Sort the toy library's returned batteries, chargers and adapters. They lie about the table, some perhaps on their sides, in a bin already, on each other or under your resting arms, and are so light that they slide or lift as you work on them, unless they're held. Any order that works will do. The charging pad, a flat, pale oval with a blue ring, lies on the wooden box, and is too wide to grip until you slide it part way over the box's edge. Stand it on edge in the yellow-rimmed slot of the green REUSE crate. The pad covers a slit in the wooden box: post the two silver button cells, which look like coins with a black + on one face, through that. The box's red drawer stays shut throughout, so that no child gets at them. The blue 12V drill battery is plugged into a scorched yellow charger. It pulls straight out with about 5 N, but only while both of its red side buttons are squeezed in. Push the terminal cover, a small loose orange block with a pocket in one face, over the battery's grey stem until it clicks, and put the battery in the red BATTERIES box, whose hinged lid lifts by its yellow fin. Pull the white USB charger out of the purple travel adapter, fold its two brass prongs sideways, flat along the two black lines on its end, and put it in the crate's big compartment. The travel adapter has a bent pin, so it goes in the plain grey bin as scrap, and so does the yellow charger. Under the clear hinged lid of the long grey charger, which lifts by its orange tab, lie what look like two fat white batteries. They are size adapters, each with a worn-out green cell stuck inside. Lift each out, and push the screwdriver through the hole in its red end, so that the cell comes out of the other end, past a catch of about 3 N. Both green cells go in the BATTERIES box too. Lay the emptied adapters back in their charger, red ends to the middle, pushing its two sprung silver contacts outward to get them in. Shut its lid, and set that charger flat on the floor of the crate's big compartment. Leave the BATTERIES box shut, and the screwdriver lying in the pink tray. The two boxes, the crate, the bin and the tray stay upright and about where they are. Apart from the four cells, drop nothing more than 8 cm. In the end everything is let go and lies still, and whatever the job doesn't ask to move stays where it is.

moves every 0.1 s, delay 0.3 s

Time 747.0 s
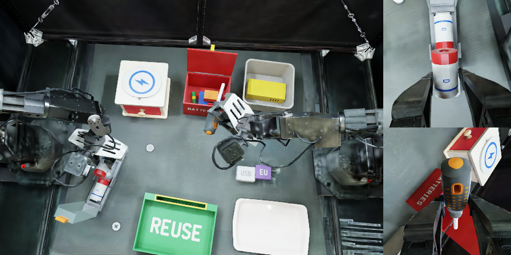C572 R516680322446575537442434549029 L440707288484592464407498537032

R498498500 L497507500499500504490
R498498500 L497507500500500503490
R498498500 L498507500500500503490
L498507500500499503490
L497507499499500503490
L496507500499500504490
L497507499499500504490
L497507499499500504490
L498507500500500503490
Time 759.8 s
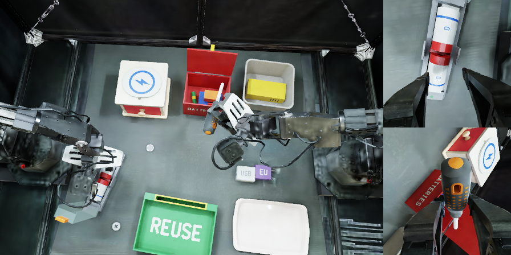C572 R515679322445575537442434548029 L438713286486598483401487507044

L502496492503468505500
L503498496504452508500
L504498498505443509500
L504499498505442509500
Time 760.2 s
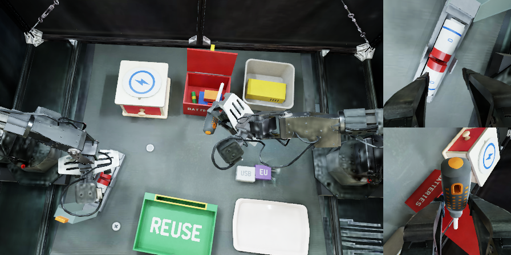C572 R515679322445575537442434548029 L437712283487598483403484481044

L504499498505442509500
L505499498505441509500
L505500499505441509500
L505500499504441509500
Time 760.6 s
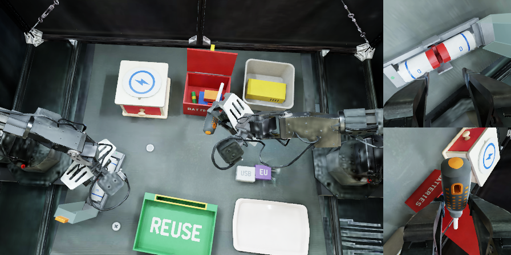C572 R515679322445575537442434548029 L438711284488597479444476421044

L506500499504441509500
L506500500504441509500
L506498498504456507500
L506496495503472504500
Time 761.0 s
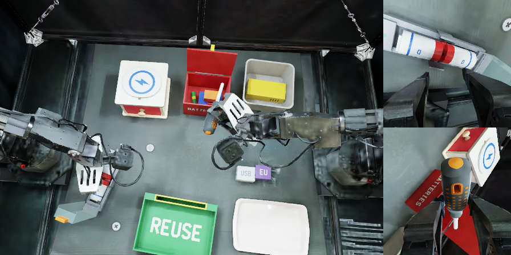C572 R515679322445575537442434548029 L437712286492597477519479404044

L504496492502480503500
L502498489502482503500
L500498488502482503500
L500498487502482503500
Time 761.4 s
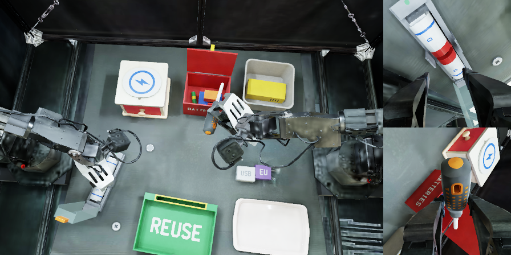C572 R515679322445575537442434548029 L436711286495597478567486427044

L501498488503482502500
L502498489503483502500
L503498492502489501500
L503501494501493500500
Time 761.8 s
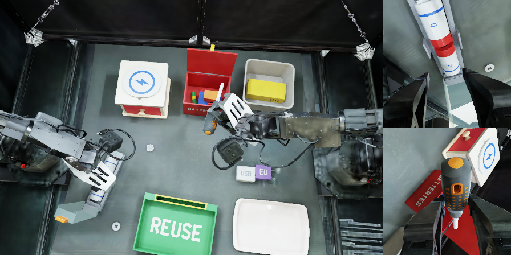C572 R515679322445575537442434548029 L434711283495598478582491444044

L503504496501494500500
L503506496501494500500
L501509496501494501500
L498508497501496502500
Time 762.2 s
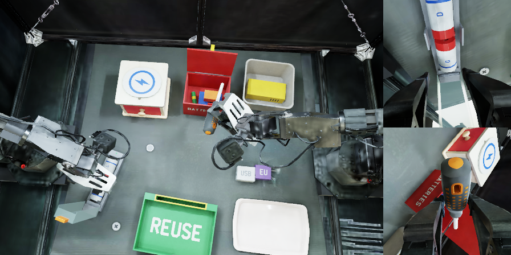C572 R515679322445575537442434548029 L433710280496598480591495459044

L499506498
L498505500
L498504500
L499503500
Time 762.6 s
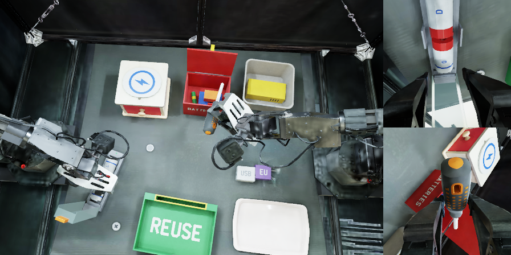C572 R515679322445575537442434548029 L433712279498598479594495465044

L499503500
L499503500
L499503500
L499503500
L499503500
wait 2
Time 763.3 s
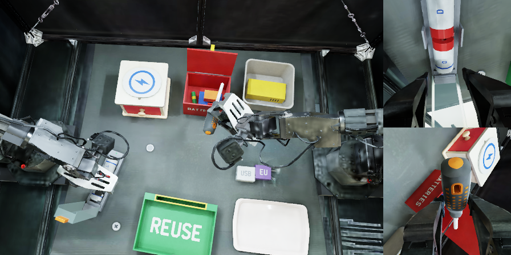C572 R515679322445575537442434548029 L433712279497598480594495466044

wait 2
L500510501
L500516501
L500514500
L501513500
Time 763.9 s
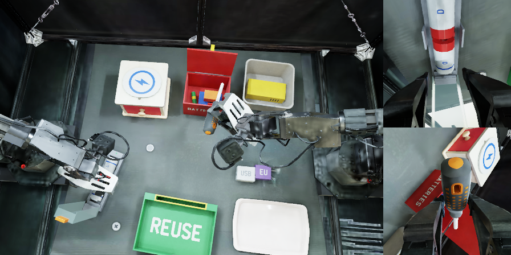C572 R515679322445575537442434548029 L433713279497598480594496466044

L501512500
L500512501
L500507501
L500506501
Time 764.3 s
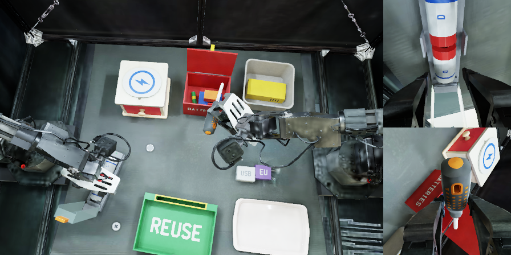C572 R515679322445575537442434548029 L433718279497598481594496466044

L501507501
L500508501
L500509501
L500507501
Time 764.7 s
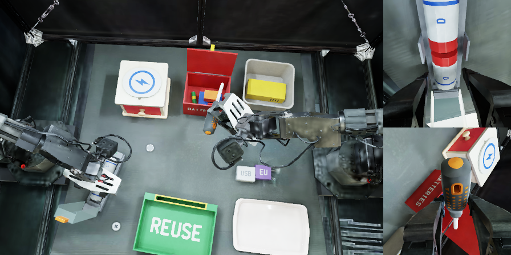C572 R515679322445575537442434548029 L433721278497598481594496466044

L500504501
hold
hold
hold
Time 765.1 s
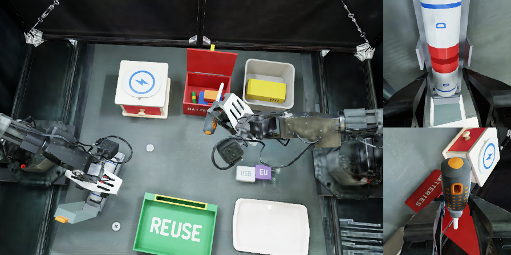C572 R515679322445575537442434548029 L433724278497598481594496466044

hold
hold
hold
hold
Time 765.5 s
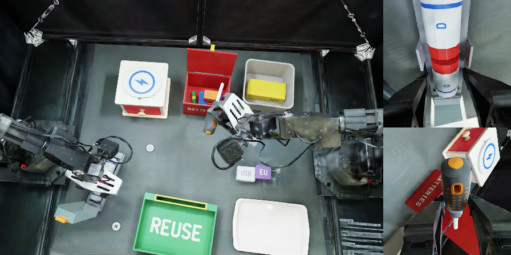C572 R515679322445575537442434548029 L433724278497598481594496465044

hold
hold
hold
L500500500500500500476
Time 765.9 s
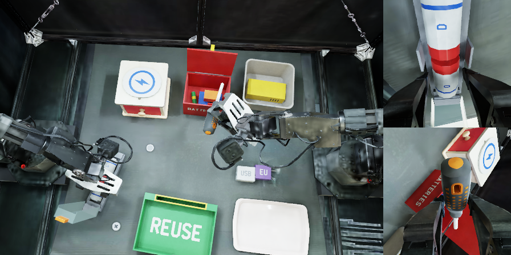C572 R515679322445575537442434548029 L433724279497598480594496465044

L501499499500500500476
L500500500500500500487
L501499499500500499489
L500500500500500500489
L500500500500500500489
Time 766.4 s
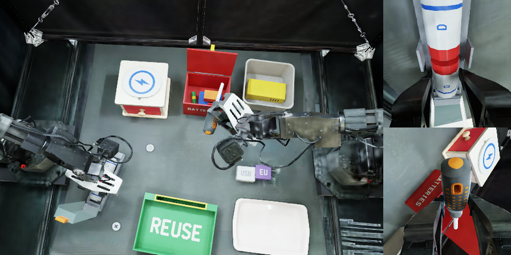C572 R515679322445575537442434548029 L433724279497598480594496466032

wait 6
L500491499
L499482498
L501469498
L504461497
L510459503501505498490
L516460509503509497490
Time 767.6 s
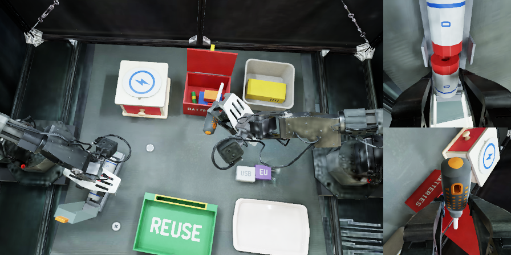C572 R515679322445575537442434548029 L432721279496598481594497466032

L515470509503508497490
L520479514504512496490
L526485518505517496490
L531488522506520496490
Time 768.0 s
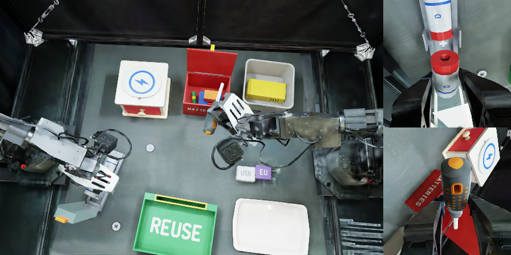C572 R515679322445575537442434548029 L434709281495598483591497459032

L532489523506520496490
L532489523507520496490
L532489524507521496490
L532489524507521496490
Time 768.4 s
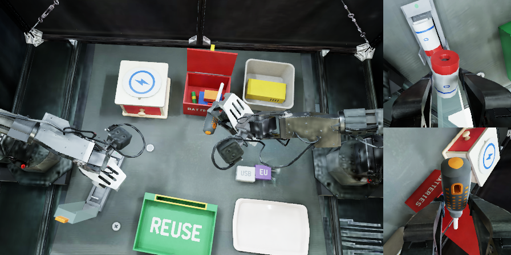C572 R515679322445575537442434548029 L443704287496599489580497440032

L532489524507520496490
L533488524507520495490
L533488524506521495490
L533488524507521495490
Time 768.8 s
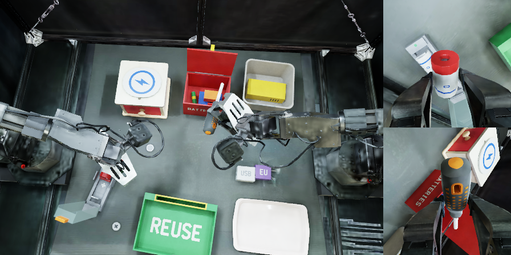C572 R515679322445575537442434548029 L453702294498600498561500421032

L533488524507520495490
L534487524507521494490
L535486524506520494490
L535487525507520494490
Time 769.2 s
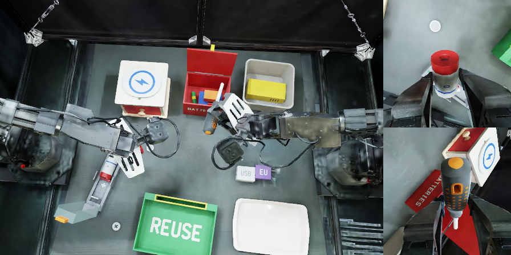C572 R515679322445575537442434548029 L463699302502600506538504408032

L535487525507520494490
L535486524507521494490
L534485524507521494490
R506499493500493500490 L535485524507520494490
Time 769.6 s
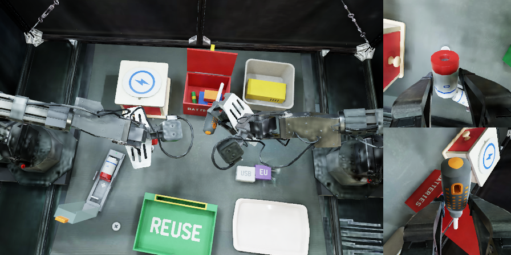C572 R515679322445575537442434548029 L474696309509599512512510401032

R511497486500487499490 L535485524506520493490
R517495482499482499490 L535484524506520493490
R520495481498481499490 L535483524507521493490
R521495480498481500490 L535483524507520493490
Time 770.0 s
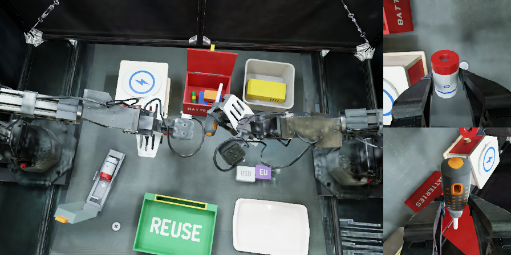C572 R515679321444575536441434546029 L483694315515598515489517402032

R521496479497481499490 L535483523506520493490
R521496478497480499490 L535483524506520493490
R522496478497480499490 L535482524506520493490
R522497478496481498490 L535482523506520493490
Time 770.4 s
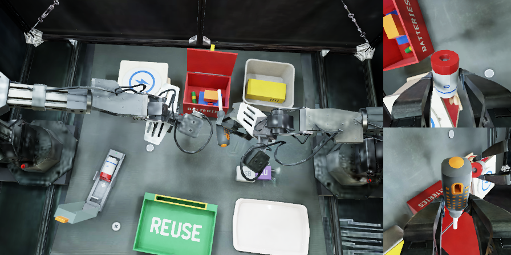C572 R520677312438576520428435524029 L494691323525595517461526412032

R521499478496482497490 L534481522506519493490
R514500485497488498490 L525484515504511494490
R511503491497490498490 L523485513503510494490
R509504494497490498490 L522486511503511494490
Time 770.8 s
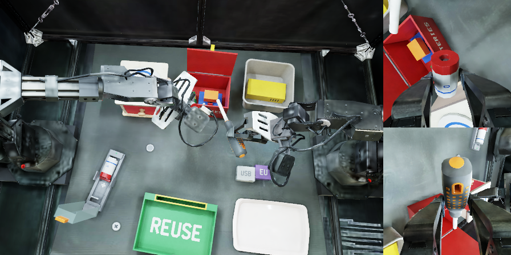C572 R526674304436576502424436503029 L504689330533593516440534428032

R508504496497491498490 L521486513503510494490
R506503496498494498490 L517486510502507494490
R503504500498497498490 L513490506501504495490
R500505503498498499490 L511494504501502495490
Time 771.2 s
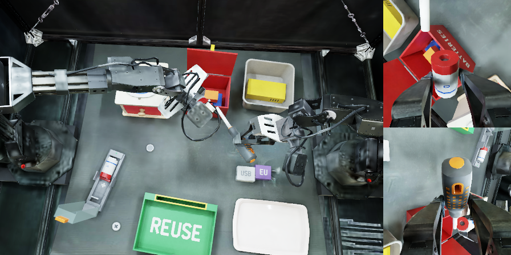C572 R529674300437577492423436492030 L510688334538591515430539440032

R498505506 L510495503501502495490
R497506506 L509495503501502496490
R497505506498500498490 L507497502501501497490
R497505505 L507498502501501497490
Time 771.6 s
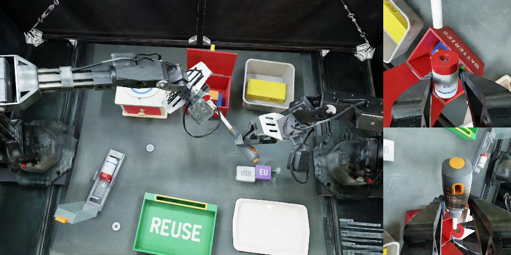C572 R530674300438577488424437488030 L513689336541590514427541445032

R497504505498499499490 L506497502500501497490
R497503503 L505495502500500497490
R498501501 L504492501500500497490
R498501500 L503492500
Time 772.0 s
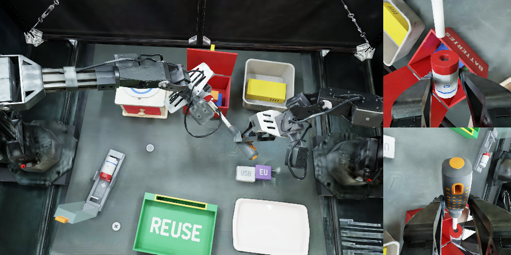C572 R530676302439578487423437487030 L514691337542590513426542447032

R498501500 L503491500500499497490
R498501500 L503491500500499497490
R498501501 L503492500
L503491500
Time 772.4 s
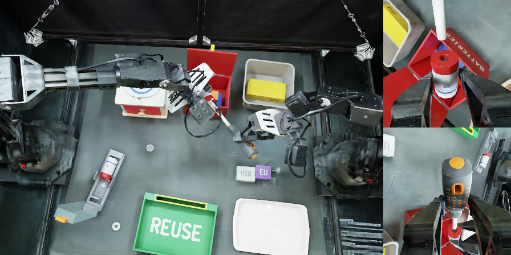C572 R530676303439578487423437487030 L514691337542590513426542447032

L503492500
L503492500
L503491500
L503492500
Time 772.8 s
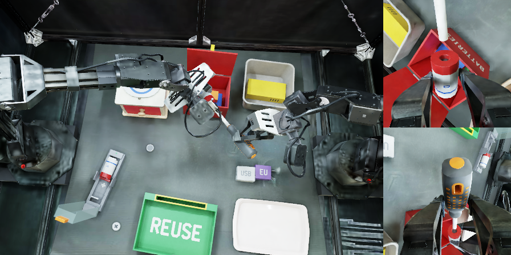C572 R529676303439578486423437488030 L514691337542590513426542447032

L502493500
L502494500
L502493500
L502493500
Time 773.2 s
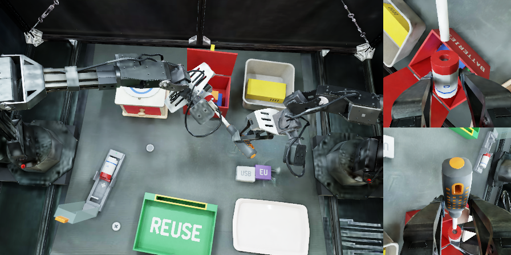C572 R529676303439578486423438488030 L515691337542590513427542447032

L502493500
L502493500
L502493500
L502493500
L502493500
L502494499
L502494499
L501496499
L501495500
L501496499
L501497499
L500498500
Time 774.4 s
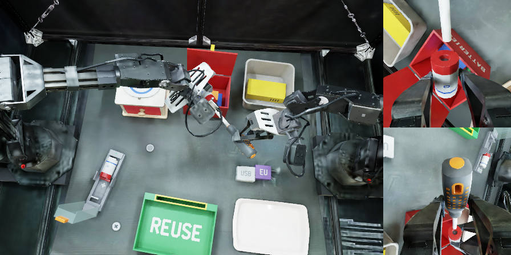C572 R529676303439578486423438488030 L515691337543589513427543446032

L500498500
R499502502502501500490 L501497500
R497503504503502501490 L501498500
R498503504502502501490
R499505502502502500490
R499507502503502500490
